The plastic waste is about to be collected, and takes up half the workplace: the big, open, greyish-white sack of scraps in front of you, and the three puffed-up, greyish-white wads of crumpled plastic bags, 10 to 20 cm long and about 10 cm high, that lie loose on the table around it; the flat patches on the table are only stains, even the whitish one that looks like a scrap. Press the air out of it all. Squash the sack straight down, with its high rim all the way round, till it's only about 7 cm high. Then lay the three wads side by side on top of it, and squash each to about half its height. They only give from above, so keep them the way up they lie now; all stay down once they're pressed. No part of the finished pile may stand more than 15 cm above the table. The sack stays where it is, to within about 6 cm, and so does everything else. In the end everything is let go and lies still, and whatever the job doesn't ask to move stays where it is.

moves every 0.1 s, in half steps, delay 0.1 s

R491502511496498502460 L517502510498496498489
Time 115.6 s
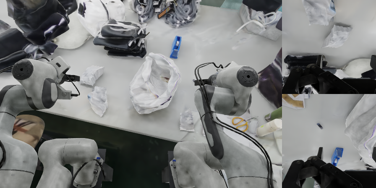C560 R588677373502587550400502501087e569635223 L405676375499586550400497502087e419636224

R483502522494496503460 L537504520496494499489
R463506547487492508460 L578510541489486495491
R446504571483488510460 L614512560485480494500
R433504595477486513460 L643512581481474490500
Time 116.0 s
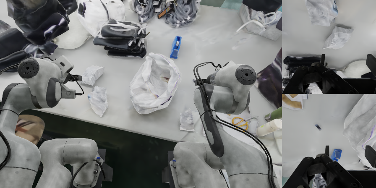C560 R586679374500588548400500499062e570632226 L410677377497588548400498498076e420633227

R427504610474484515460 L657512595477472491500
R426506618470484516460 L664514605474470489500
R426506622470482516461 L667514608474470487500
R428508620468482516471 L669516608472468485500
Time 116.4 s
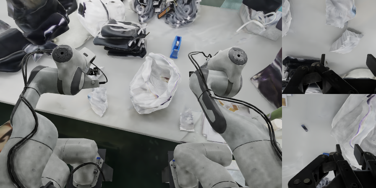C560 R575680386491592538401493492025e575620242 L431680386494591540401500485076e424622241

R430506618468480516480 L666516606472468485500
R432504615468480516489 L664514603470468486500
R430504616468480516500 L662514601470468488500
R430504616470480516500 L662512601470466488500
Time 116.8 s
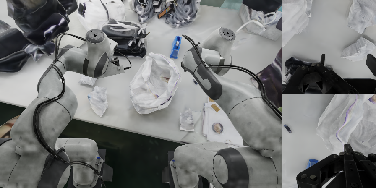C560 R564682401481595524402484485000e577610265 L456683399494596529404503471076e428611265

R430504616469480514500 L660512603470466490500
R430504616469480514500 L660510605470466490500
R428502616472478516500 L660510607470468490500
R428502616472478516500 L659512609472468489500
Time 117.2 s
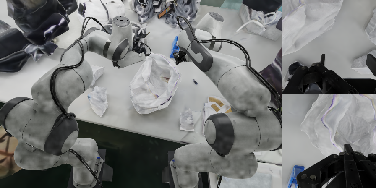C560 R553684415473596509405475480000e574609289 L479686410496599516410503456076e430609292

R430504616472478516500 L658516607472468489500
R444528600477482513500 L634538592477472491500
R456550584481486510500 L610562577479476493500
R473576558489490505500 L569586554485484496500
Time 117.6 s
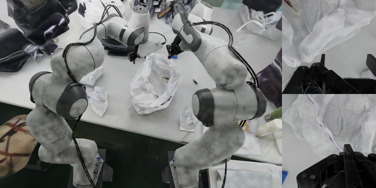C560 R544688428466594495409466476000e570613311 L500690422499600505417502444076e432617320

R486590534492492503500 L539598536492490499500
R492594519496496502500 L517600522496494500500
R494596515 L510600519
R493604511 L504606514
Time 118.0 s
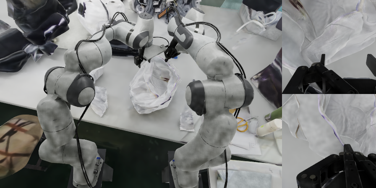C560 R542702433466593488410464475000e568618322 L506706426501600498420499441076e434624332

R493612507 L501612510
R493616505 L501616508
R492618503 L503614508506498501500
R492616503 L503614508506498501500
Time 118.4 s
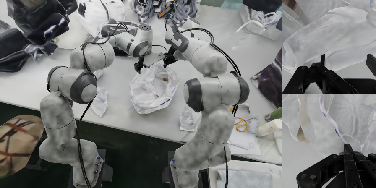C560 R542718433466593488410464475000e567621326 L506723427501600497420499440076e435628336

R492616503 L503614506
R494616503 L503614506
R494616503 L503616506
R494614503 L501618508
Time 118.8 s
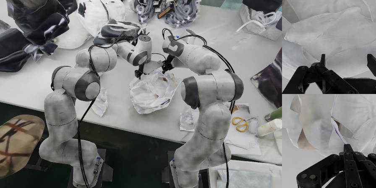C560 R542735433466593488410464475000e566624331 L507740427501600498420500440076e436632341

R494612503 L501620506
R494596503 L503600508
R494580503 L503582508
R494562503 L503564506
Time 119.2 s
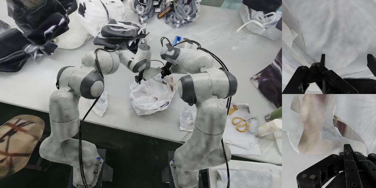C560 R542750433466593489410464475000e564629337 L507755427501600498420500440076e438637345

R494550503 L501554506
R494546503 L503548506
R494546503 L503548506
R490540501 L503548506
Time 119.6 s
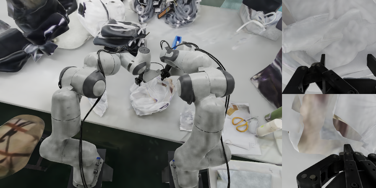C560 R543756434466593489410464475000e564631339 L506760427501600498420500440076e439639347

R486536500 L503548506
R486534498 L503546506
R486534498 L503546506
R486534498 L503546506
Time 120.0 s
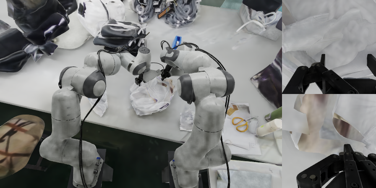C560 R543756434466593489410464475000e565631340 L506760427501600499420500440076e439639346

R486534498 L503546506
R486534498 L503546506
R486534498 L503546506
R486524498 L503526506
R486512498 L503506506
R486486498 L503458506
R486462498 L503412506
R488442498 L502374498
R494424497 L499346488
R503428492496506497540 L496364466498498502500
R513438488493512489540 L490396451498496502500
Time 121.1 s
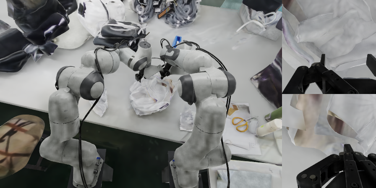C560 R541751434465593490411463474001e565629338 L507746428501600501421501439076e438634342

R528462482487528473540 L481438410496490500500
R539480477481540460540 L474468370496482500500
R545492470476548451540 L466484339496476500500
R546496468474552449540 L462486325500474502500
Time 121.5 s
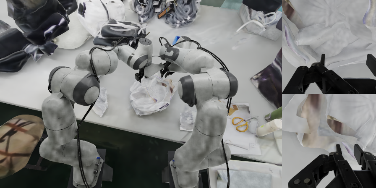C560 R545747433475596489404474488033e564627335 L507737418500600499424500435076e437625333

R541498473478546454540 L461492350504476501500
R536498483483538462535 L463500378506478501500
R527508493489526475526 L470530421506484499500
R520520500492516485518 L478562452506490499500
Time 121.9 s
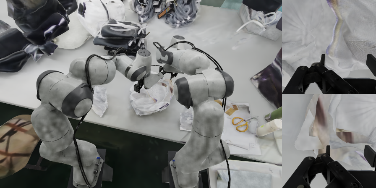C560 R550748429492598483401494511068e560627334 L504738397499600498430498428076e435617320

R514530502495508491509 L489590475504494498500
R513536504497504492500 L495606489
R509534509497502494500 L500600498
R508528513499502494500 L502590502
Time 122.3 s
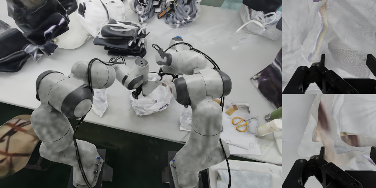C560 R551752427495598480401498515082e559629336 L501749392500600499432499426076e435617320

R506524515 L502574502
R504520518 L502560502
R502518518 L502550504
R500518518 L502546504
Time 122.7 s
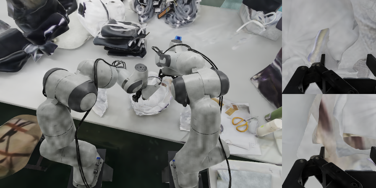C560 R552756427496598479401499515082e558630338 L501759392500600499432499426076e437621327

R484512520 L502536504
R470508520 L502536502
R454504522 L502536502
R446502523 L502536500
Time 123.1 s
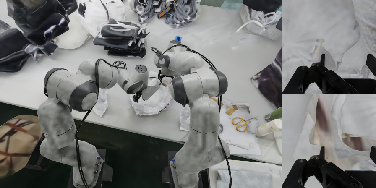C560 R550758427496598479401499515082e557631339 L501760393500600500432500426077e437622327

R444502523 L502536500
R444502523 L502536500
R446502523 L502536500
R446504521 L502536500
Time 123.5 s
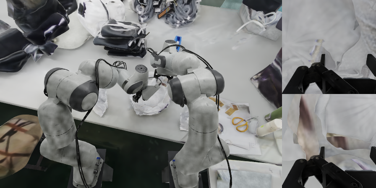C560 R543758429496598480401500515082e555632339 L501760393500600500432500426077e438622327

R456514518 L502536500
R467524514 L502536500
R479522513 L502536500
R485520510 L502536500
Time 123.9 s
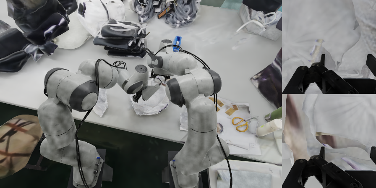C560 R537758430497598481401500515082e553634340 L501760393500600500433500426077e437621327

R487520510 L496516500
R487520510 L490494503
R489498509 L479446507
R491476509 L465400512
R491434509 L448372519
R491394507 L438356520
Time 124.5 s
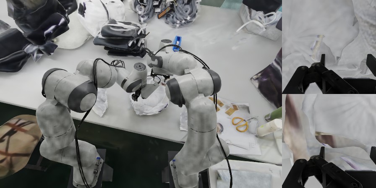C560 R537757431497598481401499515082e553633339 L499756395501600500433500425076e436620324

R481384506500500500480 L436378518504514501460
R476390503504496501480 L437406516508528499460
R456414501515480506483 L420438524514550498460
R438436502522466511492 L401460532516566496460
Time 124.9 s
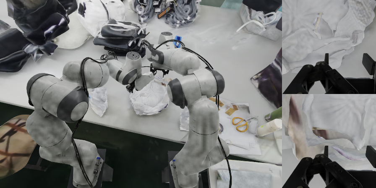C560 R533744433494598483401497514065e554630336 L490739400501600503428503431060e432614314

R402460504532450516500 L383474547522576495460
R376478507541440521500 L372482558525580493460
R356490506545434525500 L367486563527582493463
R345494505546432527500 L372488560527580493473
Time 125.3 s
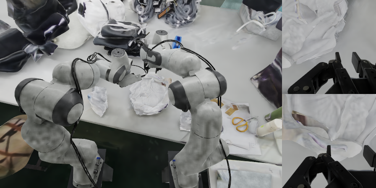C560 R518738437488599497401488489061e554627332 L474736409507599511408510463022e428612309

R395494499533452520500 L408488542522560495482
R398492503533452520500 L416486541522558495492
R440490503524468515500 L447486527516544498500
R415490511530460518500 L436486534518550496500
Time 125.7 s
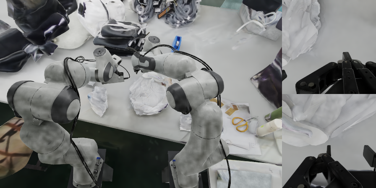C560 R498738438477597510410483460061e552626330 L458736417514598517401515496000e425611309

R443492509522470515500 L447488527516538498500
R413494513529460519500 L430488541518548496500
R439498514522472513500 L446488533516538496500
R412500519529462519500 L429490547518550496500
